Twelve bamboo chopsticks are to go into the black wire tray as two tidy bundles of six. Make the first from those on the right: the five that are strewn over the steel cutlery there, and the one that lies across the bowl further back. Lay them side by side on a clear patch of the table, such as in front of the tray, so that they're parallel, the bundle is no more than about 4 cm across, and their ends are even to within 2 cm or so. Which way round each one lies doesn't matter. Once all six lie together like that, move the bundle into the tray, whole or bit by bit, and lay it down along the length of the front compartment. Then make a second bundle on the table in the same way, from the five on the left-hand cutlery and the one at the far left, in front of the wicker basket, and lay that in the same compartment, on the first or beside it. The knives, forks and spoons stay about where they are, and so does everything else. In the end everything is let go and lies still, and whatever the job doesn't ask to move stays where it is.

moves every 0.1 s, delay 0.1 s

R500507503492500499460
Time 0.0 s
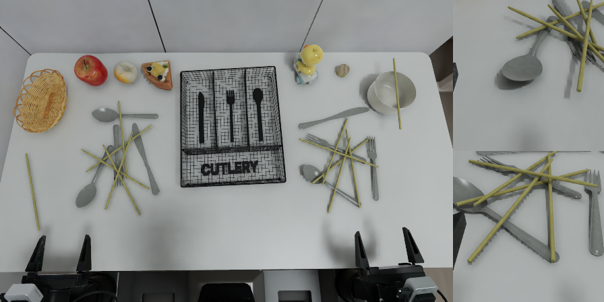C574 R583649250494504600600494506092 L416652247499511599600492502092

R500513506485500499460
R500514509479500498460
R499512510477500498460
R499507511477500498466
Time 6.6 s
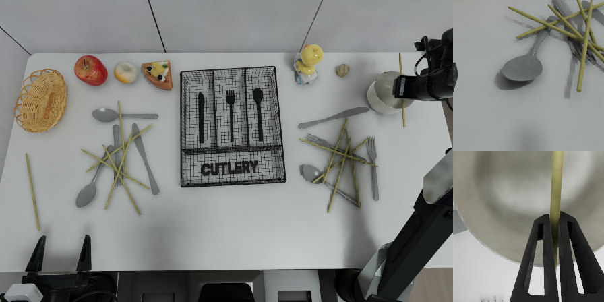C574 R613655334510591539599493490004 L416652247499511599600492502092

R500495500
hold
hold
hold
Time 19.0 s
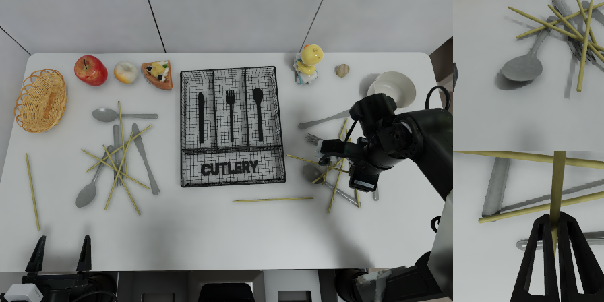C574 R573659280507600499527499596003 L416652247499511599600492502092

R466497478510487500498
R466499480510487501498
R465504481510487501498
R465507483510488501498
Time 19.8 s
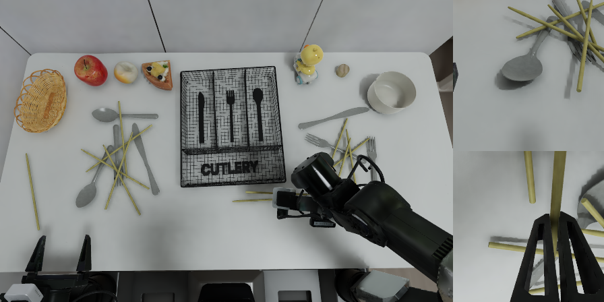C574 R548665269501596526501474596003 L416652247499511599600492502092

R486520492504495499498
R491522496504498499498
R494522495502498499498
R497515497
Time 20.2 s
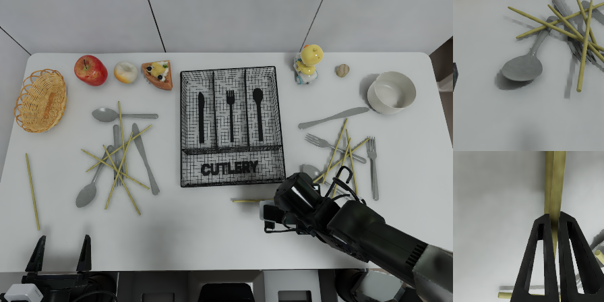C574 R544672267499595532497468595003 L416652247499511599600492502092

R499509498
R500505499500500499514
R501504499500500499512
R500489499492500499509
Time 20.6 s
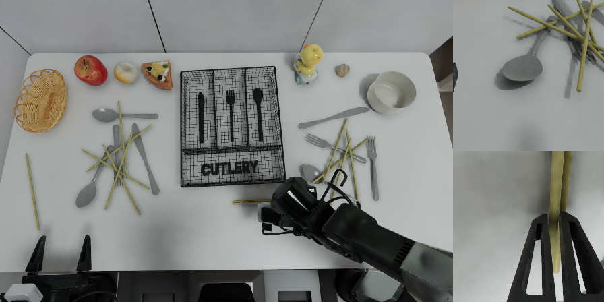C574 R544674267499595532497468595014 L416652247499511599600492502092

R500476499483500499500
R499480505489501500500
R500493506497501499500
R502502500
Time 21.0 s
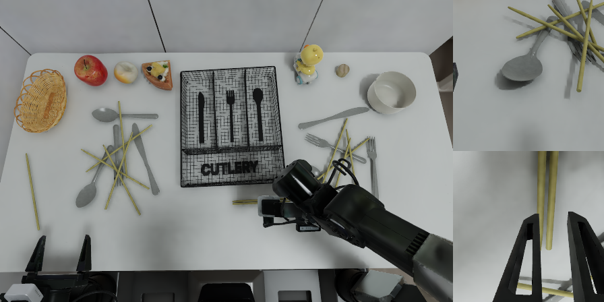C574 R543667267499598519496481598014 L416652247499511599600492502092

R501502499
hold
hold
R500501501
R501500503499498499500
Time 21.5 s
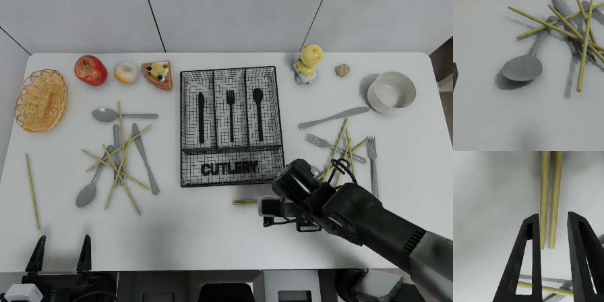C574 R544668267500598518496482598014 L416652247499511599600492502092

R503499506499495497500
R505499509498493496500
R505499512497492495500
R507499515496491494500
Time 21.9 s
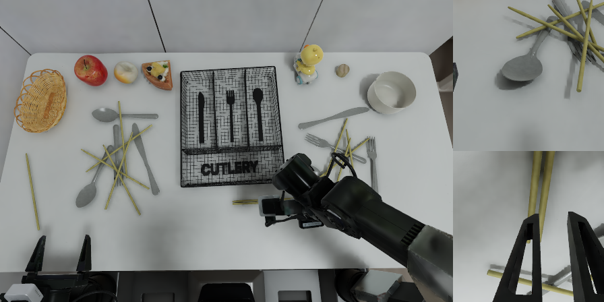C574 R545667269503599516484484597014 L416652247499511599600492502092

R508500517495489494500
R511500518494487494500
R513501519493486493500
R514501520493486493500
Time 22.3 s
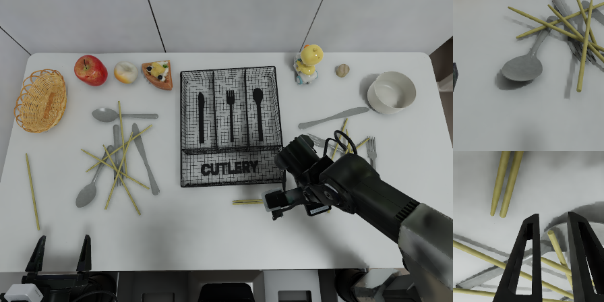C574 R548665275509599511463493592014 L416652247499511599600492502092

R515502520492485494500
R518502520491485494500
R519502520490485495500
R520503519490485496500
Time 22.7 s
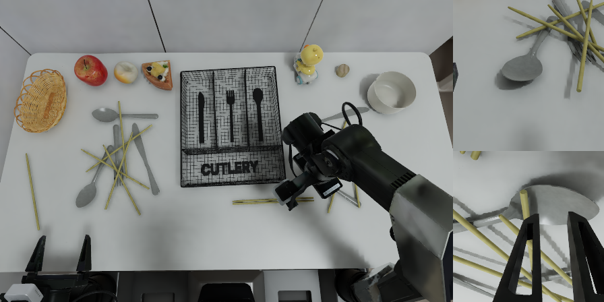C574 R554665283514599503440506580014 L416652247499511599600492502092

R521504518490486496500
R521504516489486497500
R521505515489486498500
R520505513490488499500
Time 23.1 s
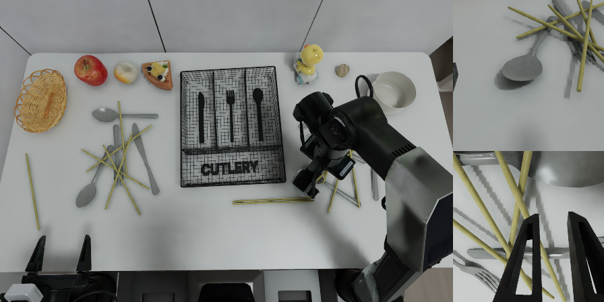C574 R561664289519598494424518562014 L416652247499511599600492502092

R519505511491489500500
R518505509492490500500
R516504507493492500500
R513504505494494500500
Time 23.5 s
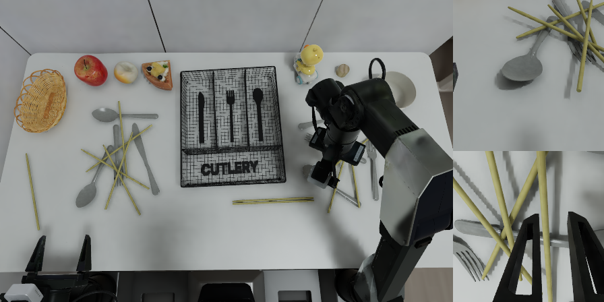C574 R567665292520597487415524547014 L416652247499511599600492502092

R509503504495495500500
R506503503497497500500
R503502502
R502501500
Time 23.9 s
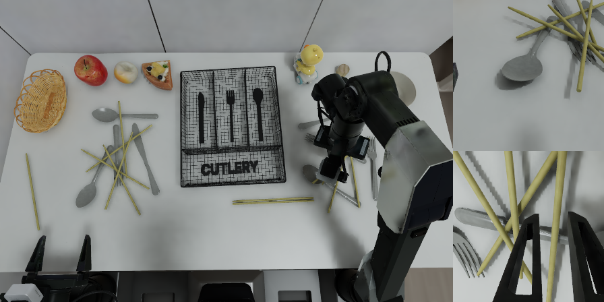C574 R570666293521596483413526541014 L416652247499511599600492502092

hold
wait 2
R501507500
R500514500
R500515499
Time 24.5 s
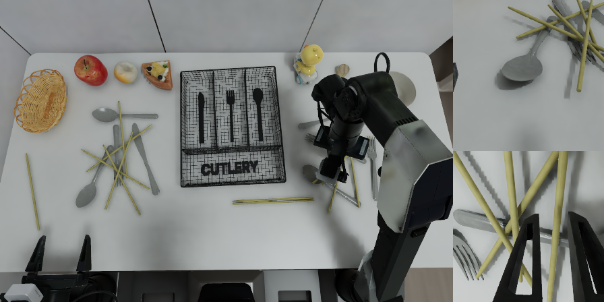C574 R570669293521596483413526541014 L416652247499511599600492502092

R500513499
R500510499
R500508499
R500504499500500500486
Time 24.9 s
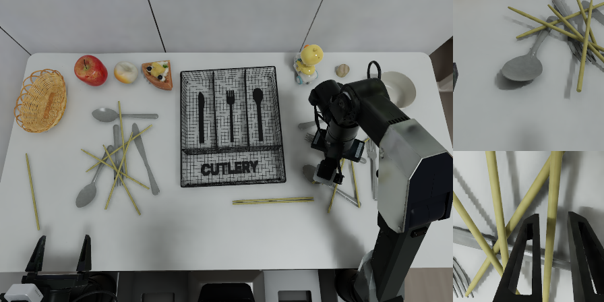C574 R570673293521596483413526541014 L416652247499511599600492502092

R500501500500500500486
R500500500500500500495
hold
hold
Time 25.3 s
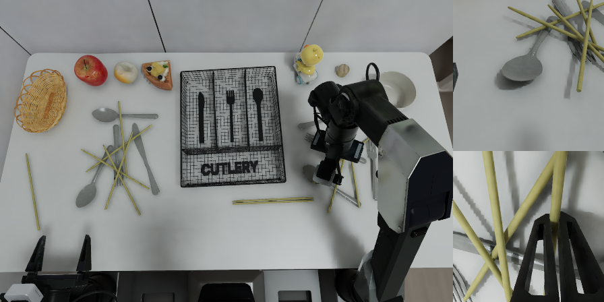C574 R570673293521596483413526541003 L416652247499511599600492502092

hold
R500493500
R500486500
R500470501505500501498
R499457501509500502498
R500466501508500502498
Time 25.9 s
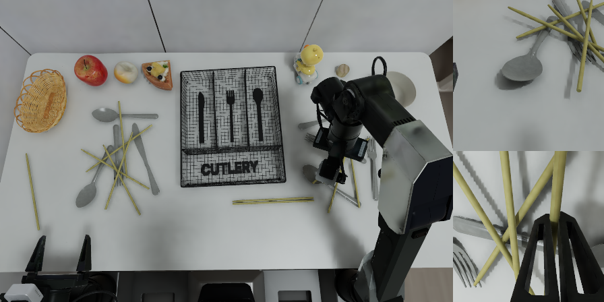C574 R570665293520597486412524542003 L416652247499511599600492502092

R499483501505500501498
R500496500
hold
hold
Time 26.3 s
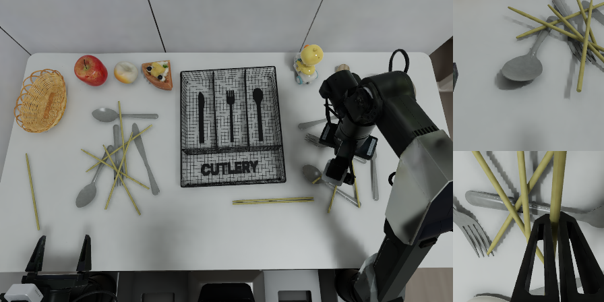C574 R570660293519598490412521543003 L416652247499511599600492502092

R490500491502508502498
R480501483505515504498
R474499478506516506498
R472496477507515506498
R472497479508515506498
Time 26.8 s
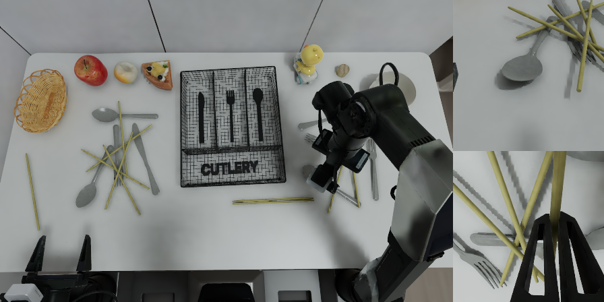C574 R562662286512599492425514565003 L416652247499511599600492502092

R471498479508515506498
R471499480508515505498
R470499480508515505498
R469501481508515505498
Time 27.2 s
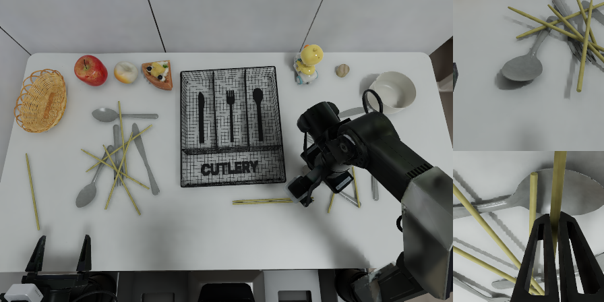C574 R552663279505600500444503583003 L416652247499511599600492502092

R469502481508514505498
R469503481508514505498
R469504481508514504498
R468505482508514504498
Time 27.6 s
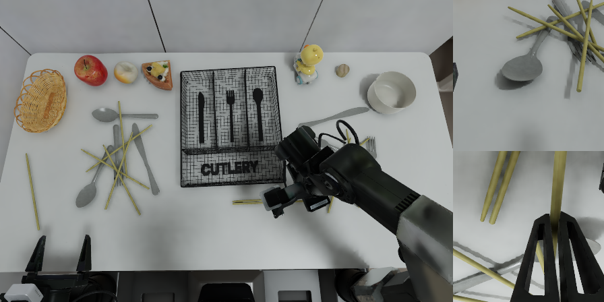C574 R541665273500600510467491594003 L416652247499511599600492502092

R467506482508514504498
R468509483508513503498
R467512483507513503498
R471517484506509502498
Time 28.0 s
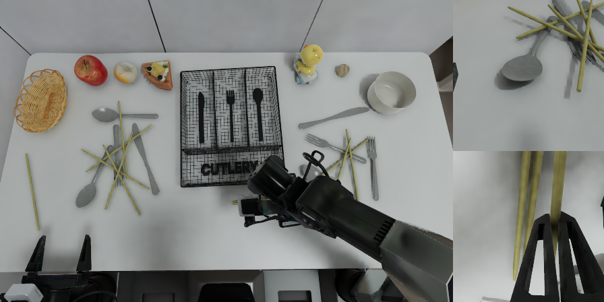C574 R530667268498598522492478597003 L416652247499511599600492502092

R476521486505505500498
R487518490
R494512494
R499506498499499499514
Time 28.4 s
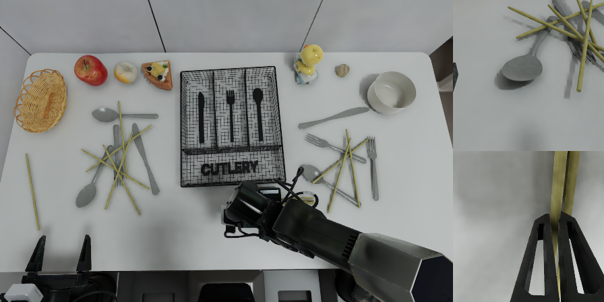C574 R524673264499596527496473596003 L416652247499511599600492502092

R499503500499500500512
R500496500500500500509
R500490500
R499475500496500500500
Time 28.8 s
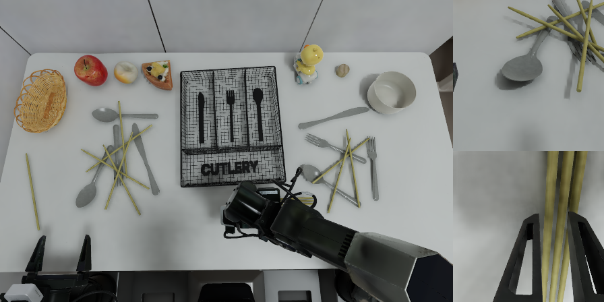C574 R524673264500597526496474596014 L416652247499511599600492502092

R498463500492500501500
R497458503491501502500
R498459504491501501500
R498476504495501500500
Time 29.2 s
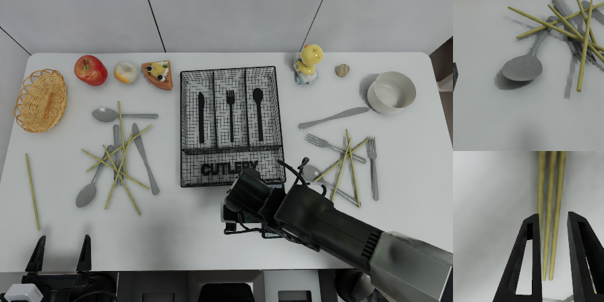C574 R524657263500599514495486599014 L416652247499511599600492502092

R498493504
R500503500
R500502500
hold
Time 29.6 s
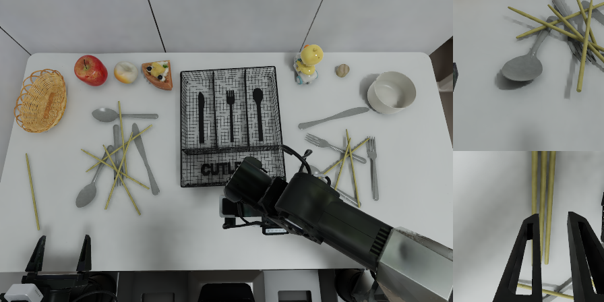C574 R524655264499599513496487599014 L416652247499511599600492502092

hold
hold
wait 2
R502501502499502501500
R507502507499509502500
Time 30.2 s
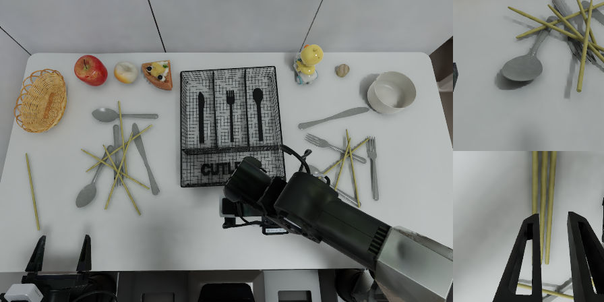C574 R524655264500599512497488599014 L416652247499511599600492502092

R516504515498520504500
R526506521497529506500
R535506526497537507500
R543506528497544508500
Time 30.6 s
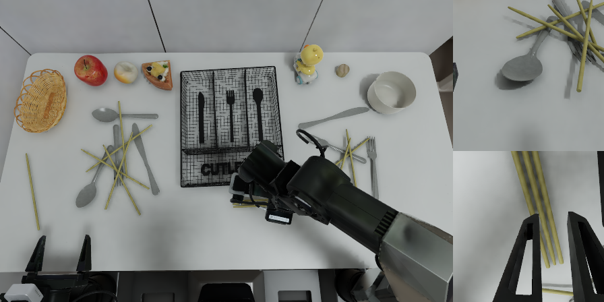C574 R531658271497600508533493594014 L416652247499511599600492502092

R549507528497548509500
R554507526497551510500
R557506522497553511500
R558505518497552511500
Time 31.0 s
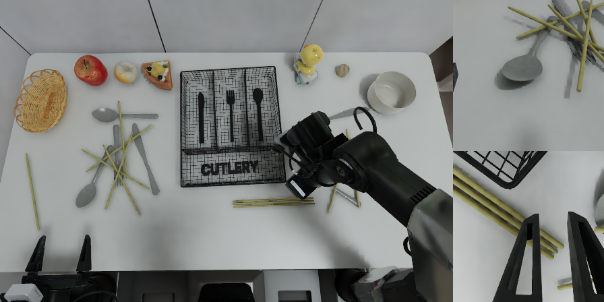C574 R549662281488599507586507551014 L416652247499511599600492502092

R557504513498549510500
R553504509498546509500
R547503504499541509500
R539502501499534507500
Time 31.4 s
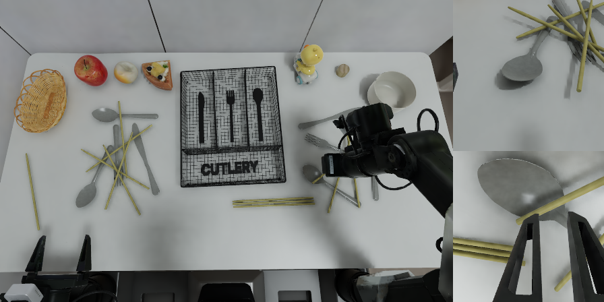C574 R567665286481597512597520491014 L416652247499511599600492502092

R530501499500525505500
R519500500501515503500
R509499500501507502500
R503499500
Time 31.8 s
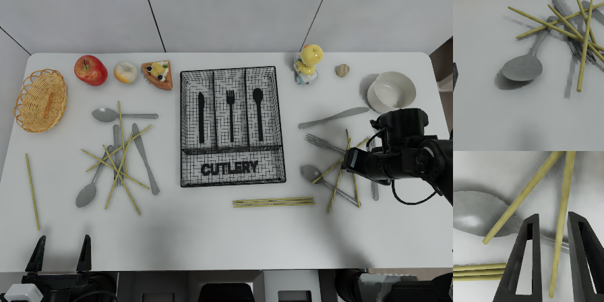C574 R575665286479597516591525468014 L416652247499511599600492502092

hold
hold
hold
hold
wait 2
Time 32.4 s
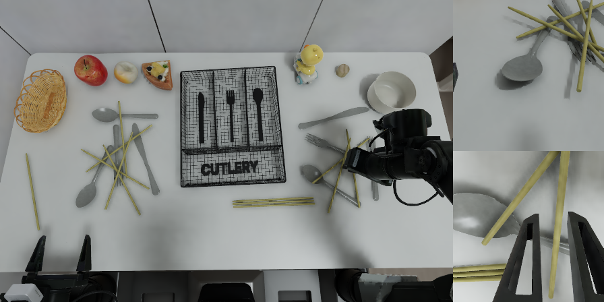C574 R576665286479596516591525468014 L416652247499511599600492502092

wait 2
R500509499
R499519499
R499520498
R500516498
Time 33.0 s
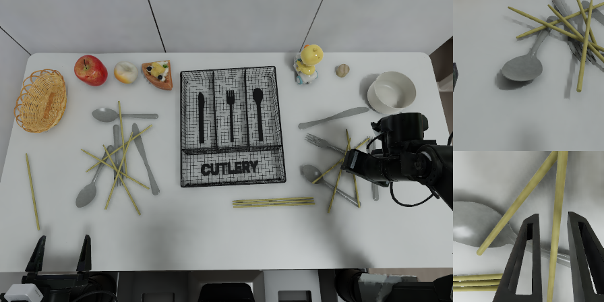C574 R576669286479596518591526467014 L416652247499511599600492502092

R500512499
R499510499
R499506500499499500486
R500504499499499500486
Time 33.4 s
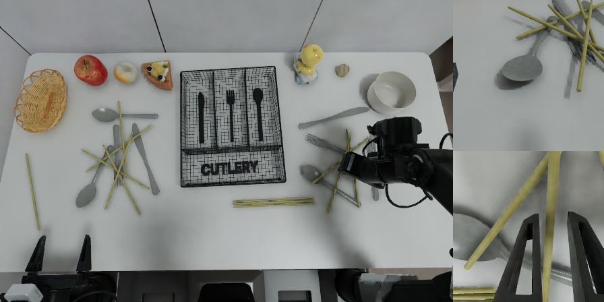C574 R576672286479596517591526467005 L416652247499511599600492502092

R500502500499500500495
hold
hold
hold
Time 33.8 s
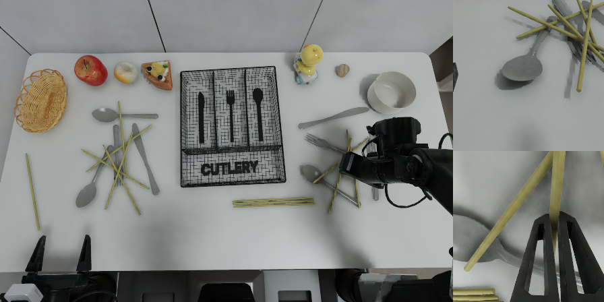C574 R576673286479596517591526467003 L416652247499511599600492502092

R500495500
R500488500
R500470501
R500455501
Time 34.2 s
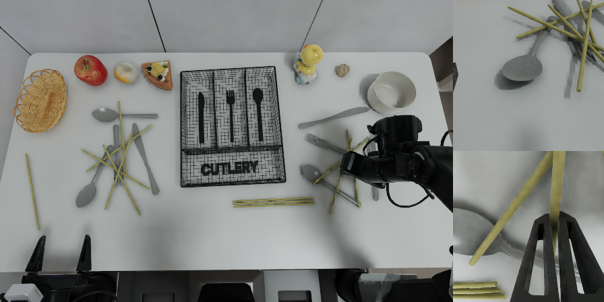C574 R575669285478597514591525466003 L416652247499511599600492502092

R500465503
R500483503503500499498
R500496500
hold
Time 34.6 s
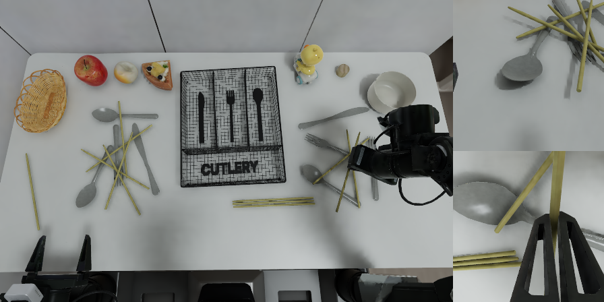C574 R576660286479596516591525467003 L416652247499511599600492502092

hold
hold
R494498496501492498498
R489498492501485496498
R485497489501481496498
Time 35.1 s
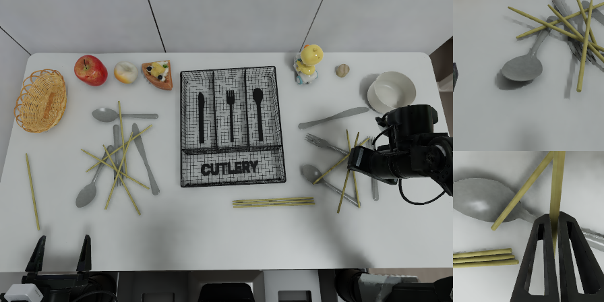C574 R574660285480597515594523476003 L416652247499511599600492502092

R484497488501481496498
R483497489501482495498
R483497489501481495498
R482498490501481495498
